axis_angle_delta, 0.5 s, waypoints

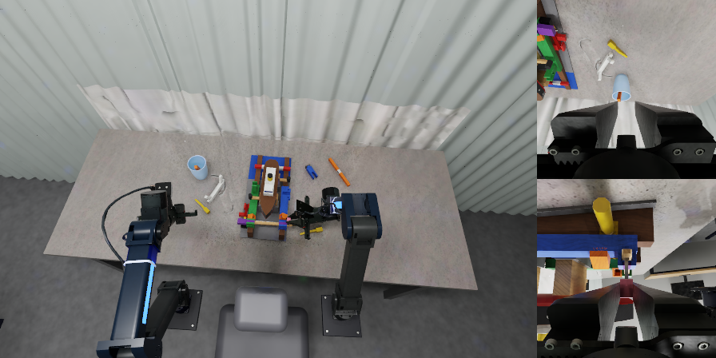R 310 -90 113, -3 87 -49, -99 3 10, 14. L 253 290 311, 57 9 -82, -13 99 2, 22. Camera -82 -27 1173, 47 2 -88, 4 -100 0

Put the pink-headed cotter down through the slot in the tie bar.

right position: -0.2 0.0 -1.0; rotation: -0.41 0.81 0.42 0.5; gripper: 0.0
left position: 0.0 0.0 0.0; rotation: 0.22 -0.80 -0.56 0.3; gripper: 2.3
